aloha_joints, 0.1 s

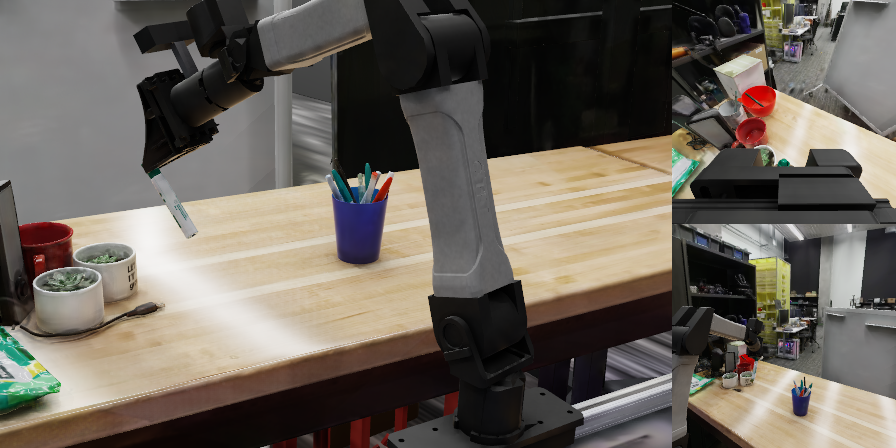R joints 12 107 86 -11 -18 -10, 505 155 168, 72 47 -51, 54 -84 -2, 15. Camera -572 520 490, 81 -48 -34, -51 -86 2
[0.212, 1.873, 1.501, -0.194, -0.314, -0.176, 0.20]

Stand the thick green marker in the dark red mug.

[0.271, 1.833, 1.431, 0.095, -0.272, -0.037, 0.00]
